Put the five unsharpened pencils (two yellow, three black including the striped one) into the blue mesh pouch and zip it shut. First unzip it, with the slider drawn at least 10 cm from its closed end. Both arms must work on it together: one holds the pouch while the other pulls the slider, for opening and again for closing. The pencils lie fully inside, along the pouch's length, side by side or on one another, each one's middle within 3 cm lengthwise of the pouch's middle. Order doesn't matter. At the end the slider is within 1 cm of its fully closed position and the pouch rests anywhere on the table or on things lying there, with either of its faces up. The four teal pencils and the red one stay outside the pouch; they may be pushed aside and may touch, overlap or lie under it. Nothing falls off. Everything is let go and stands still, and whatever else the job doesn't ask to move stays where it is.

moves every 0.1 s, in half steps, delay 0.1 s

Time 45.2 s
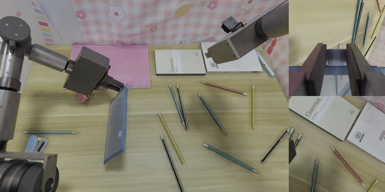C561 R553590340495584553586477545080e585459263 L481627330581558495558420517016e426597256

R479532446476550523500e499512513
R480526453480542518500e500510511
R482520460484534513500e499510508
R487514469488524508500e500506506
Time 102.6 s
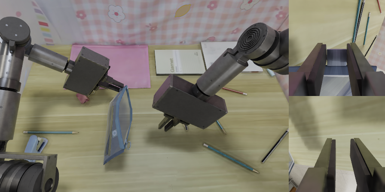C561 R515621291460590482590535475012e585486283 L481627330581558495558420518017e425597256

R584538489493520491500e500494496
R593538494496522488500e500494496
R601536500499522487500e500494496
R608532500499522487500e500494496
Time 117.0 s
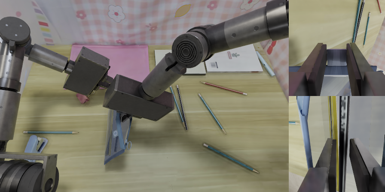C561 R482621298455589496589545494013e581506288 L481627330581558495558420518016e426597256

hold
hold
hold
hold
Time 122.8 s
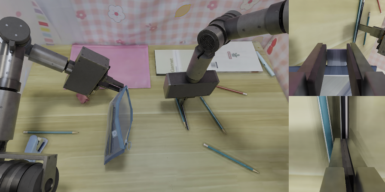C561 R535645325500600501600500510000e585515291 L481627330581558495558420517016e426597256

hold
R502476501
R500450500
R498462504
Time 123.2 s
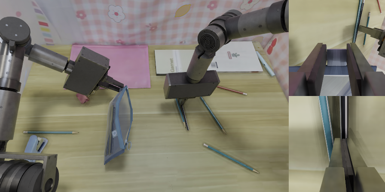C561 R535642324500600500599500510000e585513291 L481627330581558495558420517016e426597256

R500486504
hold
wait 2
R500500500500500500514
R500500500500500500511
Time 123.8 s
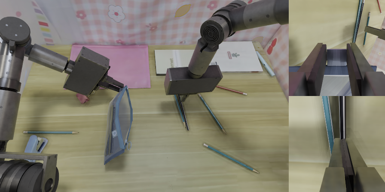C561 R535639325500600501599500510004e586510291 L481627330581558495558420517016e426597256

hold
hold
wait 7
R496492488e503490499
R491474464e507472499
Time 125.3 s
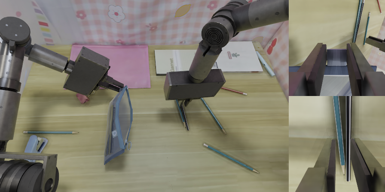C561 R534635318500600500599500510012e587505291 L481627330581558495558420517016e426597256

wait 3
R503516514e497518503
R508550538500494500500e491552505
R511558541498492499500e489562506
R506534517e495536502
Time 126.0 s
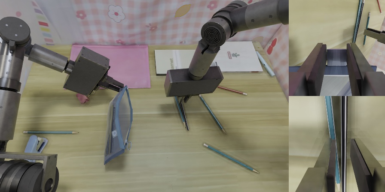C561 R535640324500600501599500512012e587509291 L481627330581558495558420517016e426597256

R500512500
hold
hold
hold
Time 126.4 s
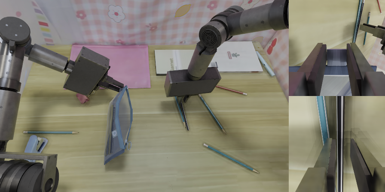C561 R536642326500600500599500513012e586514292 L481627330581558495558420517016e426597256

hold
R497504501
R496506500
R498508499
R501508498
R501506498
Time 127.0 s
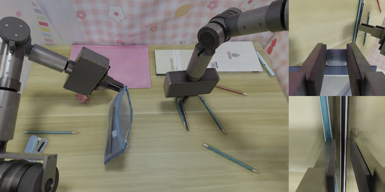C561 R535644325500600500599500513012e586515291 L481627330581558495558420517016e426597256

R500504500
hold
R500504500
hold
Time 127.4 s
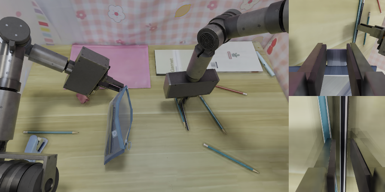C561 R535644325500600500599500513012e586515292 L481627330581558495558420517016e426597256

R500504500
hold
hold
hold
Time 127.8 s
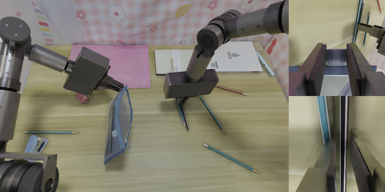C561 R535645325500600500599500513012e586516292 L481627330581558495558420517016e426597256

hold
R501500498500500500515
R500500500500500500515
R502504496
hold
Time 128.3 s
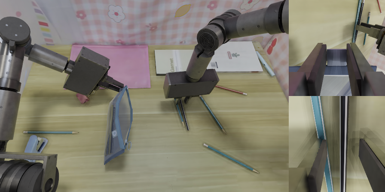C561 R535645326500600500599500513027e586516292 L481627330581558495558420517016e426597256

hold
hold
R500500500500500500511
R500500500500500500511
hold
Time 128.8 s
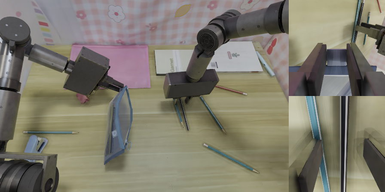C561 R535645325500600500599500513036e586516292 L481627330581558495558420517016e426597256

hold
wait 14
R500492500
R500486500
R499490502500500500474
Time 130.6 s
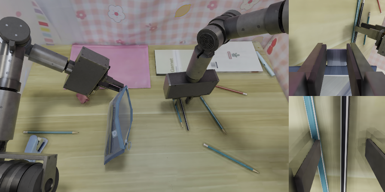C561 R535644325500600500599500513037e586515291 L481627330581558495558420517016e426597256

R499496502502500501474
R500498500502500501491
hold
hold
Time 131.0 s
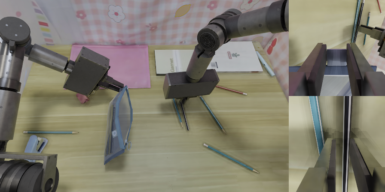C561 R535643324500600500599500514012e586514291 L481627330581558495558420517016e426597256

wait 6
R502500501
R502502501
R504502502
hold
R502502501
R502504501
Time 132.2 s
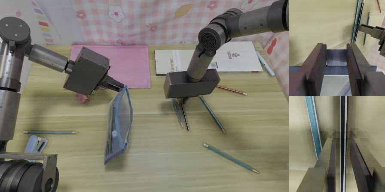C561 R535644325500600500599500513012e586514292 L481627330581558495558420517016e426597256

R500504500
R500504500
R500506500e509514506
R500504500e510514506
R497504497
R499504497
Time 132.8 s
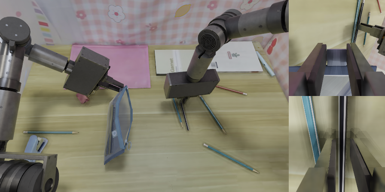C561 R535644325500600501599500514012e587516292 L481627330581558495558420517016e426597256

R500504500
R500504500
R500506500
R500504500
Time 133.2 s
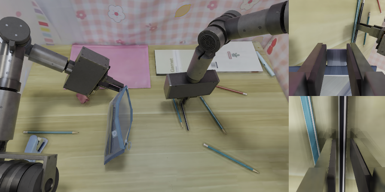C561 R535645325500600501599500513012e587516292 L481627330581558495558420517016e426597256

R500504500
R499506497
R499504497
R500504500e507512503
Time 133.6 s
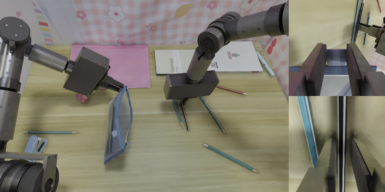C561 R536646325500600501599500513012e588517292 L481627330581558495558420517016e426597256

R500506500e509514504
R499506497
R500500500
hold
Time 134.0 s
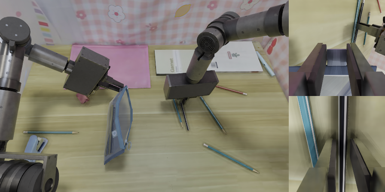C561 R535646326500600501599500514011e589519293 L481627330581558495558420517016e426597256

R501500498
R501498498
hold
R500500500500500500489
R500500500500500500489
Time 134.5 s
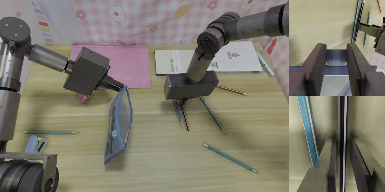C561 R535646325499600501599500513009e589518293 L481627330581558495558420517016e426597256

R500500500500500500495
R500500500500500500495
R500500500500500500495
R500474500
R500450500
R498462504
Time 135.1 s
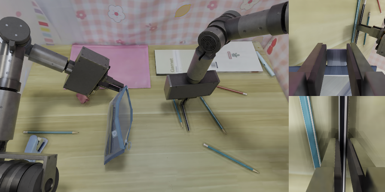C561 R536644325500600501599500514006e589517293 L481627330581558495558420517016e426597256

R500486504
hold
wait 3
R465468495500506511495
R430436491501512520495
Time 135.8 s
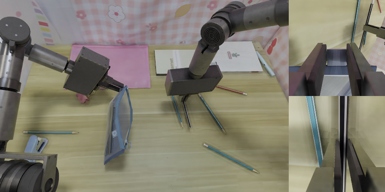C561 R535639325498600501599501513006e590512293 L481627330581558495558420517016e426597256

R416420494501514524495
R416420494503514525495
R419420493503514525495
R419420493501512524495
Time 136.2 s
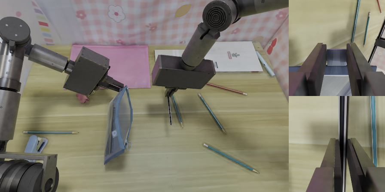C561 R518624323481598502598518502006e592504292 L481627330581558495558420517016e426597256

R423426493501514524495
R428434492502516527495
R451460489503510519495
R473484487503504508495
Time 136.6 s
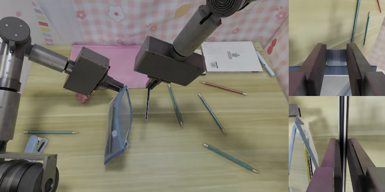C561 R502610321464593506593536493006e593497291 L481627330581558495558420517016e426597256

R478492485505502504495
R476492484
R476494484503502503495e489496495
R476494486505502504495e491496496
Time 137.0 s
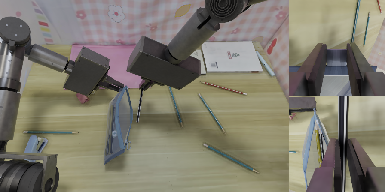C561 R498608319461592510591540491006e591495289 L481627330581558495558420517016e426597256

R483496489
R486502486503500503495
R486506481
R486510475503502503495
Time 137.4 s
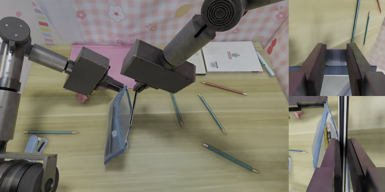C561 R494608316459590512590543491006e589494288 L481627330581558495558420517016e426597256

R484508476
R486510475504500502495
R484508476505500504495
R491506485
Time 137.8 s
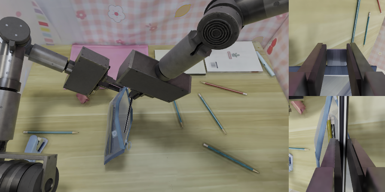C561 R491610312457589514589545490006e586492287 L481627330581558495558420517016e426597256

R495508485
R491510479
R489512474
R488512476
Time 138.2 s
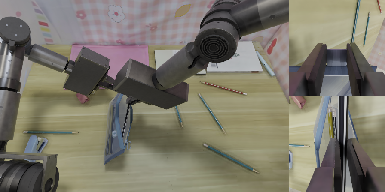C561 R489612307456588515588546491006e583491285 L481627330581558495558420517016e426597256

R489512474
R492508482
R490512487
R487518488
